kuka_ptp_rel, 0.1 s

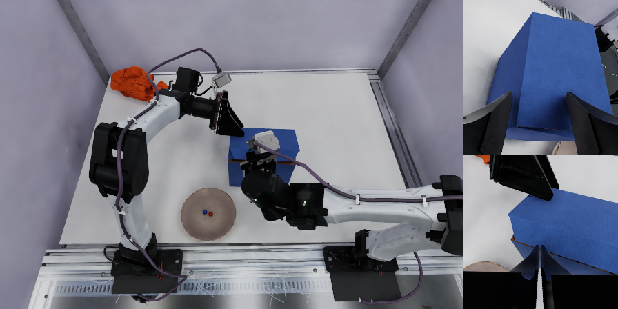R joints 76 79 54 -4 58 26, 216 11 220, 93 26 -25, 26 -97 -4, 0. L joints -17 110 83 -27 76 16, 340 29 192, -14 -97 -19, -81 0 59, 64. Camera -137 47 855, 50 1 -86, -1 -100 -2

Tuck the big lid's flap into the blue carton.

R: PTP_REL {A1 -0.31, A2 0.20, A3 -0.05, A4 0.25, A5 -0.22, A6 -0.07}
L: GRIP(64.4)
